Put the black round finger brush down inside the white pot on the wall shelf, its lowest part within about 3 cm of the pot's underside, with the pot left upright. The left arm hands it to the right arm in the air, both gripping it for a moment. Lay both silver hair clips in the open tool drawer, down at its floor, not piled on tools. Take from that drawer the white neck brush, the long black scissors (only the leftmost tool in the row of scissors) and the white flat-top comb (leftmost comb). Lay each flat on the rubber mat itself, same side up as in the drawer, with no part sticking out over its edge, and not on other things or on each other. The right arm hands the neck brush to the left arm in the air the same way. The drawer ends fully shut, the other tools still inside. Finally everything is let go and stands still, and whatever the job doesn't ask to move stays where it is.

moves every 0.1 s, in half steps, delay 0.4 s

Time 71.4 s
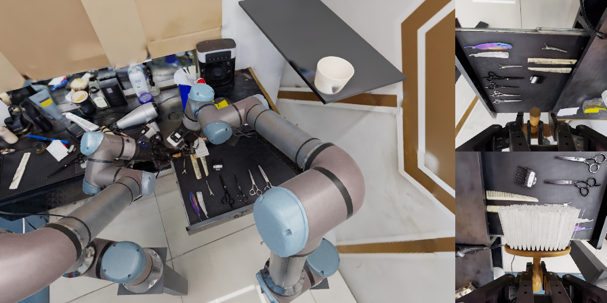C558 R456712388468594487538500407014 L450711385569567528463500593040

L500500500500500500484
L500500500500500500484
hold
hold
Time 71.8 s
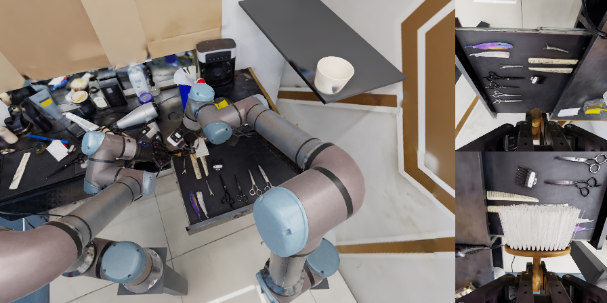C558 R456712388468594487538501407014 L450711385569567527463501593016

R500500498498500500521
R500498498498500500521
R500498498498500500521
R500500500500500500521
R504488503500500500511
R507476505
R511466506
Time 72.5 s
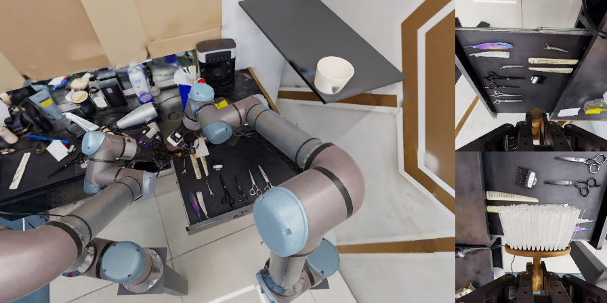C558 R456712388468594487538500407019 L450711385569567527463501593016

R513460506
R513458506
R513460506
R509468506
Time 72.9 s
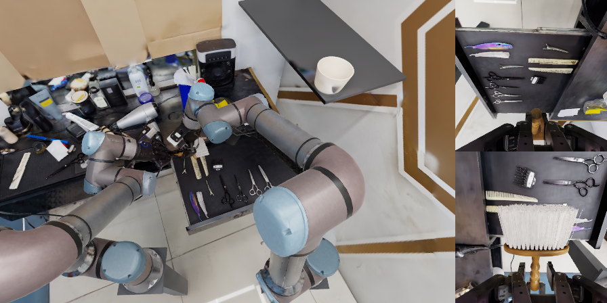C558 R456712388468594486538500408035 L450711385569567527463501593016

R511466506 L494492497
R511462506 L488482496
R513458506 L483474495
R515454506 L481468493
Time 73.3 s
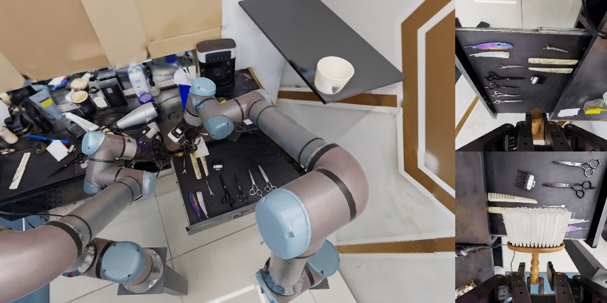C558 R458707389468594486538499408035 L450711385569567527463501593016

R517452507 L479466493
R517450507 L479464493
R514462504 L483472493
R510472504 L488480496
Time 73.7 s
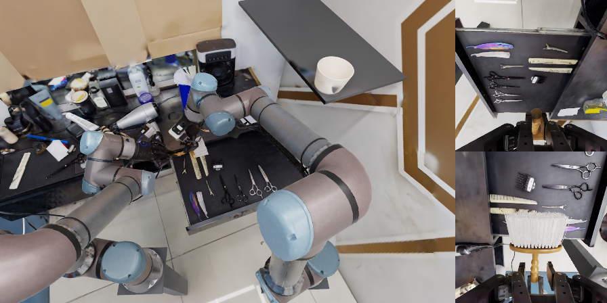C558 R459703389468594486538499408035 L449709385569567527463501593016

R506484503 L492488497
R502490502 L496494499
R502494500
R500496500
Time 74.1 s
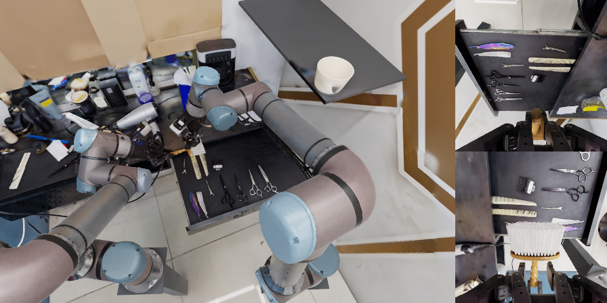C558 R461698390468594486538499408035 L447706384569567527463501593016

R500496500
hold
hold
hold
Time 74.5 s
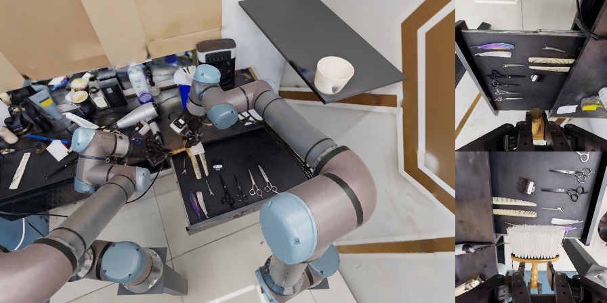C558 R461697390468594486538500408035 L446705384569567527463501593016

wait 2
L495502507500498502490
L474502526500494502490
L439502553500488502490
L393504586499480504490
L342508615497472504490
L284516636497464504490
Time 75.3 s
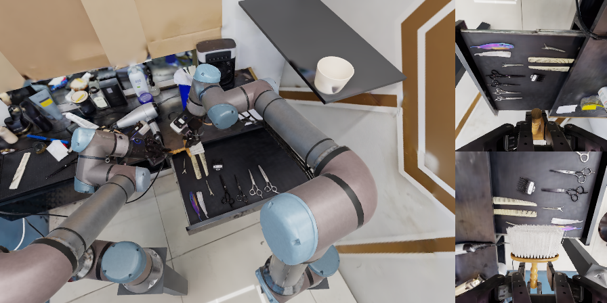C558 R461696390468594487538500407035 L446705384569567528463500593016

L317516609497470504490
L270526612497466504490
L218540603496462501490
L265536578498470502490
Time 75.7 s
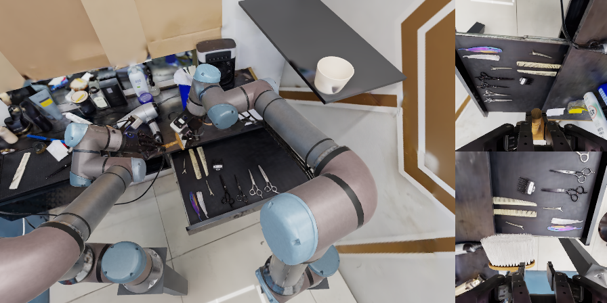C558 R461696390468594487538500407035 L432705395565568533454500589016

L208552567496464499490
L279542542498472500490
L217560524498466500490
L281548512498474500490
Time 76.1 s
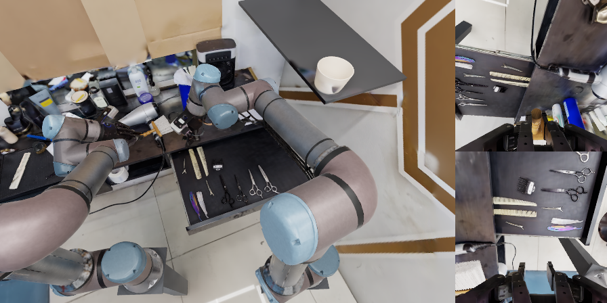C558 R461696390468594487538500407035 L408708408560569541443500582016

L214568489498466500490
L280554484498474500490
L218576454498468498490
L282560456500476498490
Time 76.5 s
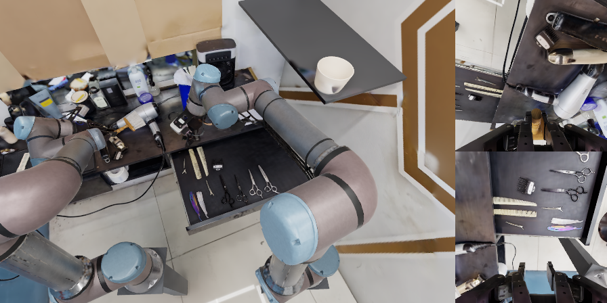C558 R461696390468594487538500407035 L377713414554570548433501574016

L229582421500470498490
L294566433500476498490
L251586396500470498490
L313566416500478498490
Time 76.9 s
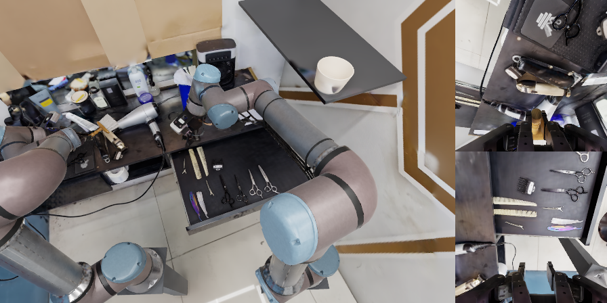C558 R461696390468594487538500407035 L347720413547570553424501565016

L282584383500472498490
L272594357503470496490
L319576378500476498490
L325580367503476496490
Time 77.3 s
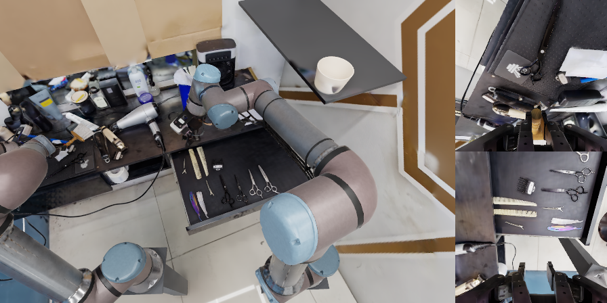C558 R461696390468594487538500407035 L318729404541570559417502556016

L352572375502480498490
L381560394502484498490
L417542422500488498490
L451526452500492498490
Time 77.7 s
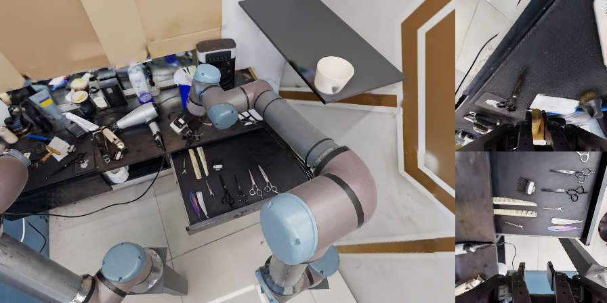C558 R461696390468594487538500407035 L290740388534569564411502546016

L476514474
L488508486
L495504493
L499502496
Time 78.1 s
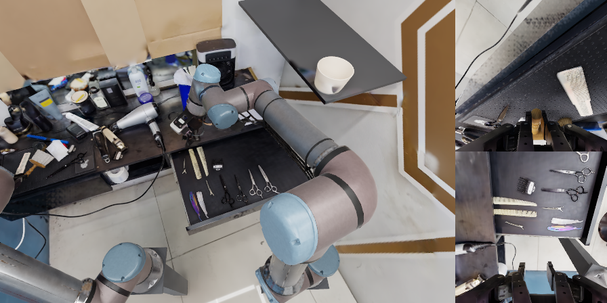C558 R461696390468594487538500407035 L278746378531568566408503540016

hold
hold
hold
hold
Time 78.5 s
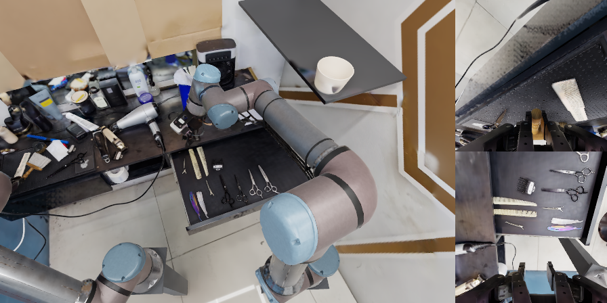C558 R461696390468594487538500407035 L275747375530568567408503539016

R503488496499504504523 L500512502
R505476495498506510523 L500522502
R507466491496508514523 L500532502
R508458489495510517522 L500538502
R508454489492514523506 L502536500
R508454487491518529500 L502532500
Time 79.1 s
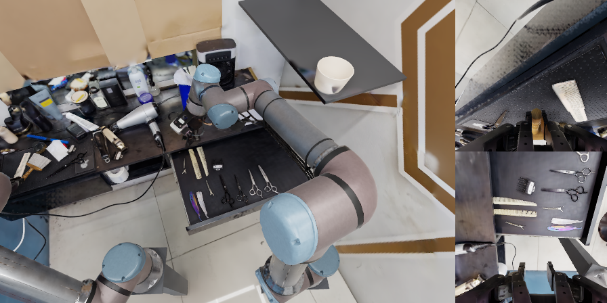C558 R461696390467594487538500407035 L275748375530568567408503539016

R508454487489520533500 L502522500500500500516
R506452489488522537500 L502514500500500500516
R506452489490520535500 L500508500500500500516
R506452489491518531500 L500504500500500500516
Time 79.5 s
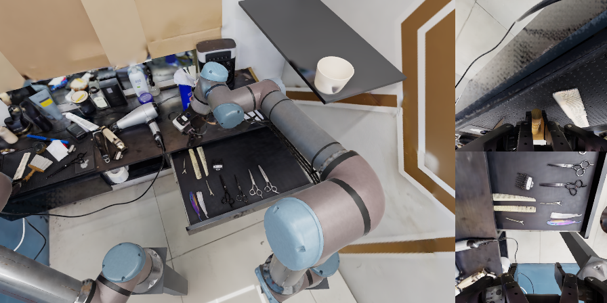C558 R462692389460591486534500406058 L275752375530568567408503539016

R508452489494514523500 L498492498500500500513
R510452487496508515500 L499480496
R508460489497504508500 L497476493
R508460489 L497464493500500502533
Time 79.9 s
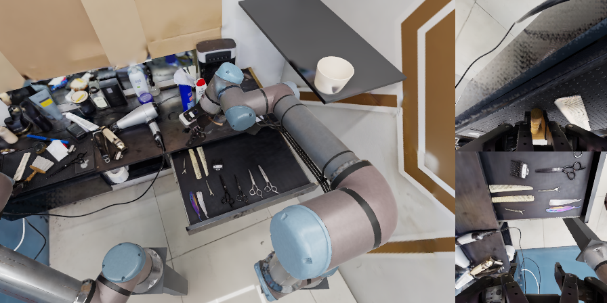C558 R463686388447584486526500403058 L275754375530568567408503539026

R508460489 L495456493500500502533
R510454489 L495450493500500502533
R510452489 L493448493500500502533
R510450487 L493446491500500502522
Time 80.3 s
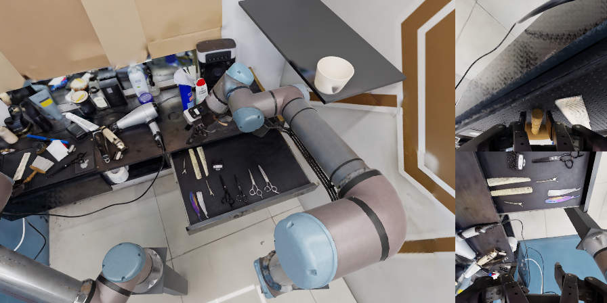C558 R464681386440579487521500402058 L275753375531568567408504539032

R510450487 L493444491500500502506
R510448487 L493444491
R510448487 L493442491
R508458489 L495452493
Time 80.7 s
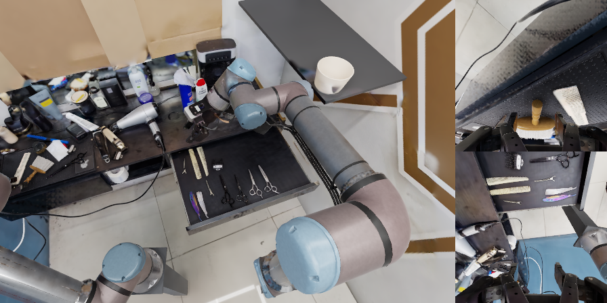C558 R465676385440579486521499402058 L275749374530568566408504539062

R505470493 L495464495
R503482496 L496476497
R502488498 L496484497
R502492498 L498488500
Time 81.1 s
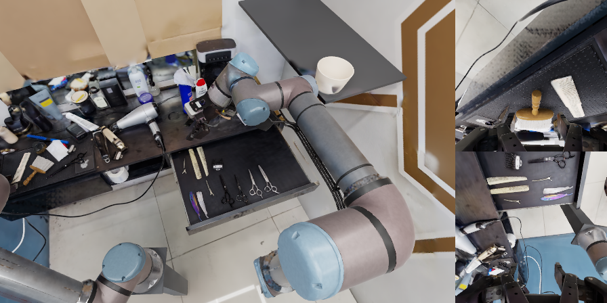C558 R466670384440579486521499402058 L275743373530568566408503539065

R500496500 L498490500
R500498500 L498492500
L498494500
hold
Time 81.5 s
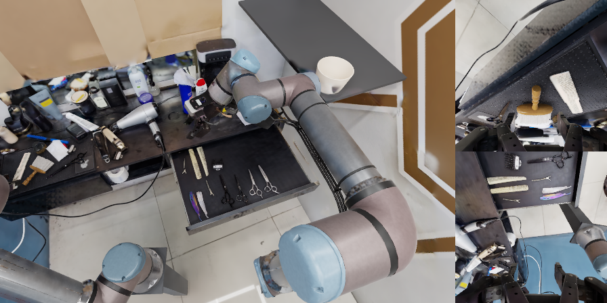C558 R466668383440579486521499402058 L274740372530568566408503539065

hold
hold
hold
hold
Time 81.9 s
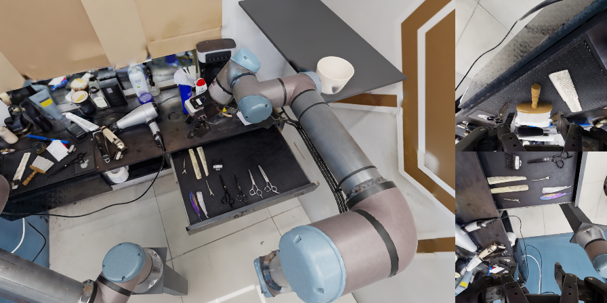C558 R466667383440579487521500402058 L274739372530569566408503539065

L497506520496502499500
L488512573481504503500
L481518647462506508500
L481522722445506516500
L488516771435504524500
L495510724448502520500
L506500718454500523500
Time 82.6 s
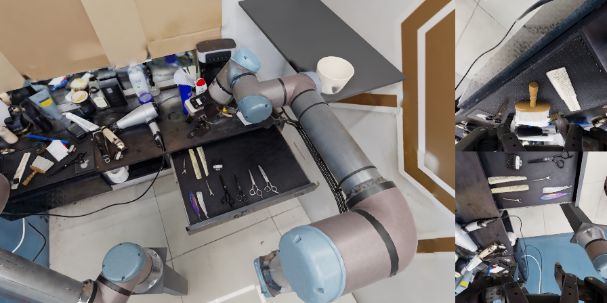C558 R466667383440579487521500402058 L273739375530570564408503539065

L511496674466498521500
L511498623477498517500
L510500578486498510500
L507502544493498505500
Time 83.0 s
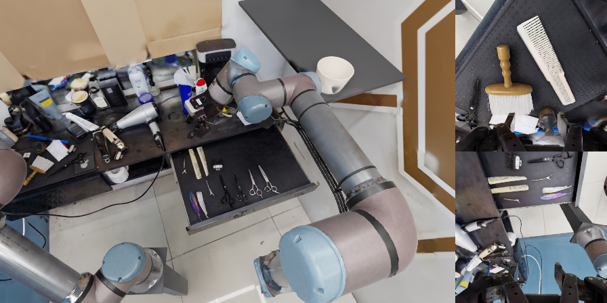C558 R466667383440579487521500402058 L271741402525585546409505540065

L505504521
L502506511
L503506505
L502506502
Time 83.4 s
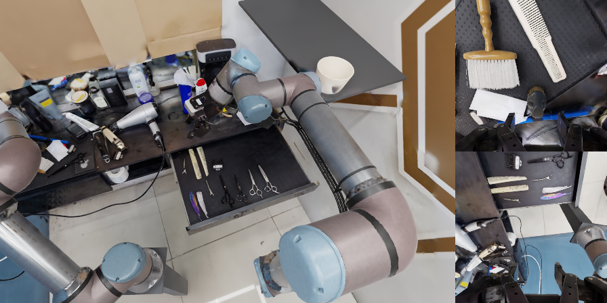C558 R466667383440579487521500402058 L272740419518591536408503539065

L502504500
hold
hold
hold
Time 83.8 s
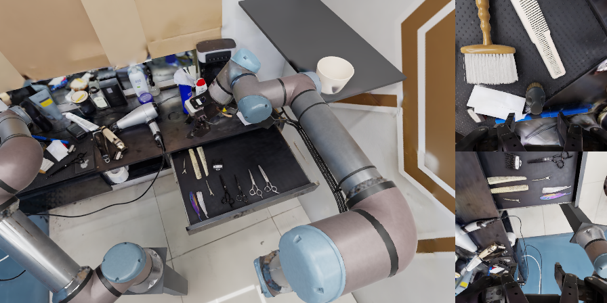C558 R466668383440579487521500402058 L272740421517592535408503539065

hold
L500510498485502506487
L500518498470502513487
L502528498456502519487
L502532498448502522490
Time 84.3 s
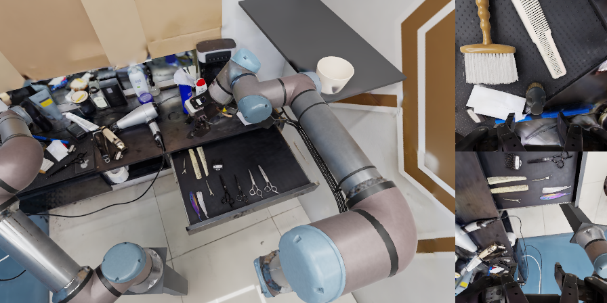C558 R466668383440579487521500402058 L272740421518592535408503539065

L502534498443502525500
L503534496441502525500
L500532498454502521500
L500530498470502513500
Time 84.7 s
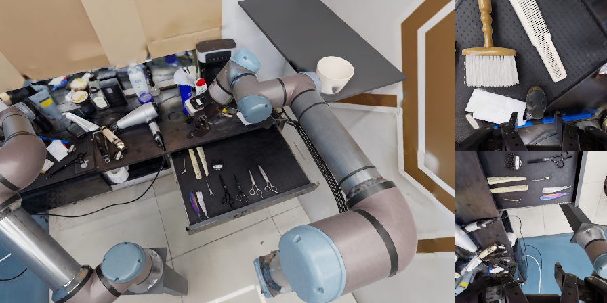C558 R466668383440579487521500402058 L273743421514596525408503539054

L500524500482500509500
L500520500491500505500
L500512500495500503460
L500508502498500502460
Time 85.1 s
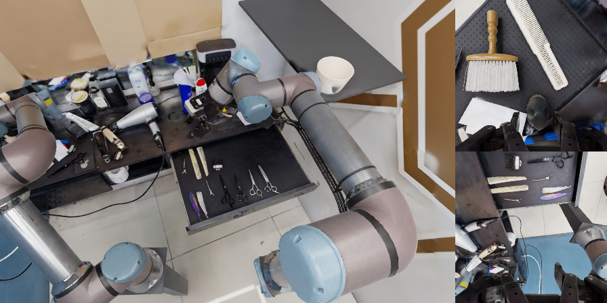C558 R466668383440579487521500402058 L273747420504600501408503539052

L500504502500500500460
hold
L498500502500500500460
L498500502500500500475
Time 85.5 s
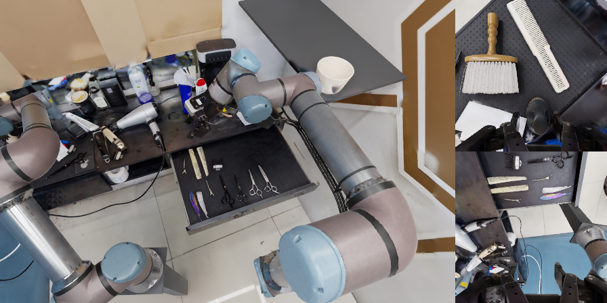C558 R466668383440579487521500402058 L273749420502600497408503539052

L498490500500500500479
L500482500500500500479
L500470500500500500479
L500460500
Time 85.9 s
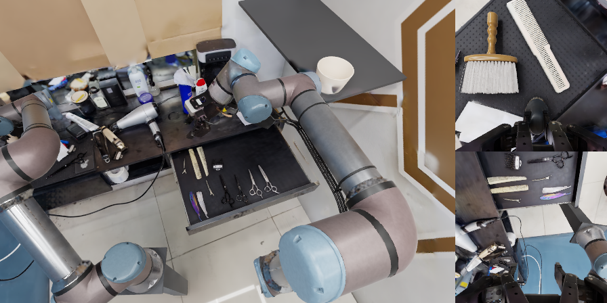C558 R466668383440579487521500402058 L273750420502600497408503539021

L500450500
L498446500
L498458500
L498470500
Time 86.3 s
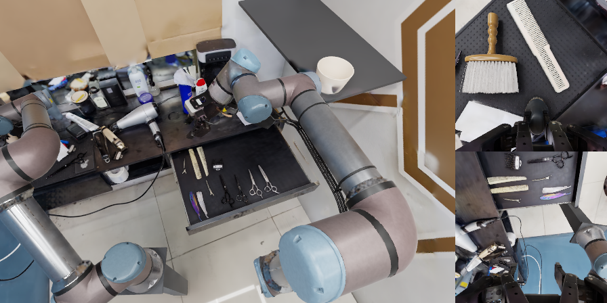C558 R466668383440579487521500402058 L273749420502600497408503539021

L498480500
L500486500
L500490500
L500494500
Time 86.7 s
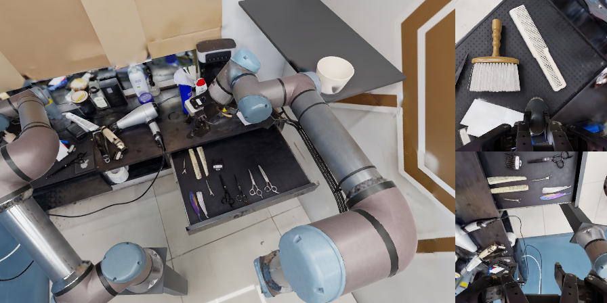C558 R466668383440579487521500402058 L273744420502600497408503539021

hold
hold
hold
hold
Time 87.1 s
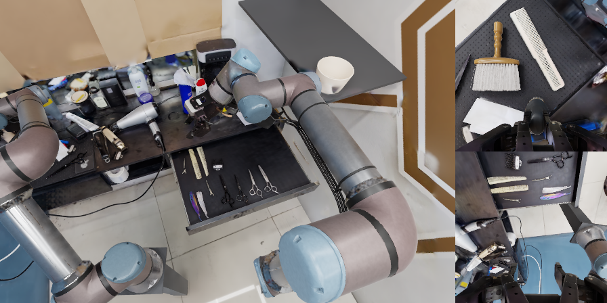C558 R466668383440579487521500402058 L273742420502600497408503539021

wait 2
L513494508
L548470528504506499490
L608434560509512497490
L682390593517522495490
L663402580515520494490
L724372594520526491490
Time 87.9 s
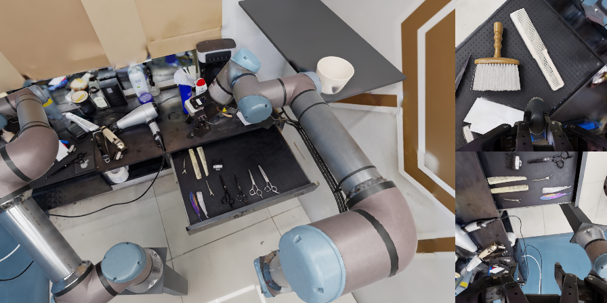C558 R466667383440579487521500402058 L273742420502600497408503539021

L676402568515520492490
L746372573520528489490
L694400553515522492490
L774368549522532487490
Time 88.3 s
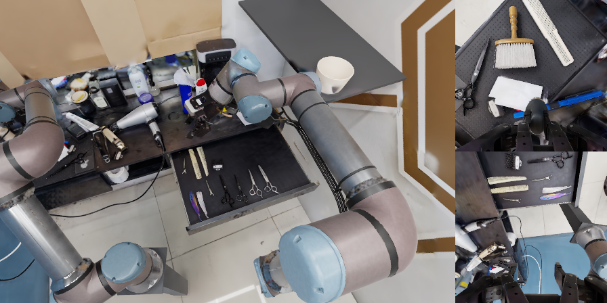C558 R466667383440579487521500402058 L289732429504600502411502545021

L715396534516524490490
L795368518523534485490
L730398508516526488490
L806374483521538483490
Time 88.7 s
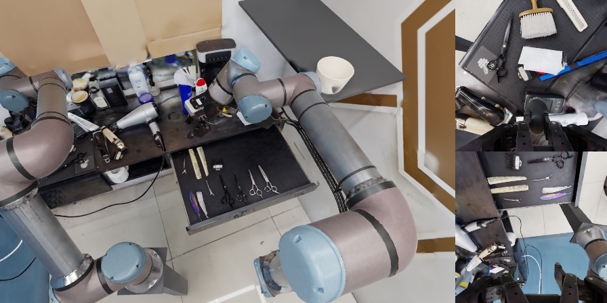C558 R466667383440579487521500402058 L315719438508599509416502554021

L738404479516530486490
L806384445522540479490
L735412450517530484490
L792398408520540477490
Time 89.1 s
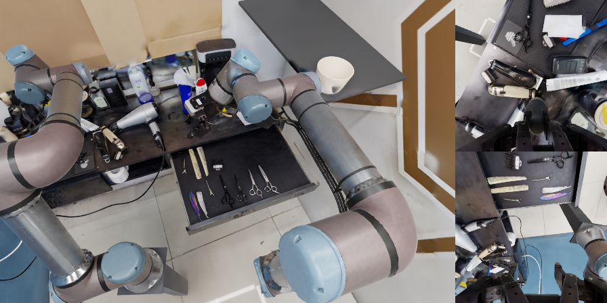C558 R466667383440579487521500402058 L345704441515598515424501564021

L723424422515530482490
L768416378516540476490
L702440400513532482490
L737436357514540478490
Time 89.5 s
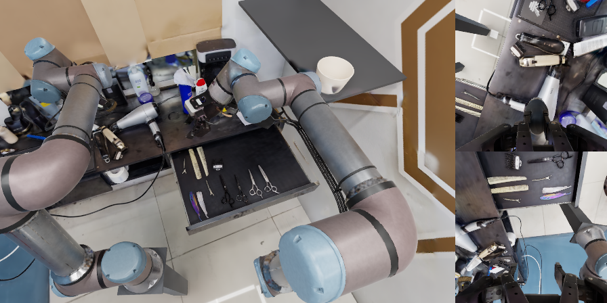C558 R466667383440579487521500402058 L378692437524595520434501575021

L676454386511530483490
L702452348512538478490
L707456318512542476490
L666468348509534479490
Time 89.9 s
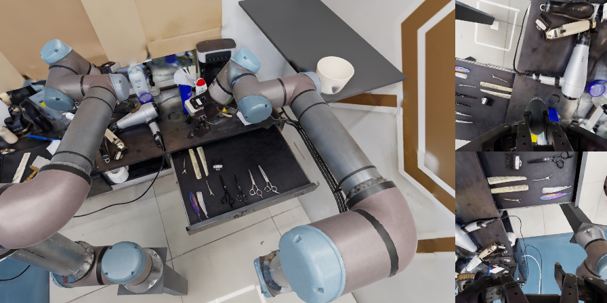C558 R466667383440579487521500402058 L410681423536590522447500585021

L660474333508536477490
L637482337507536479490
L619488347505532481490
L591492375504526485490
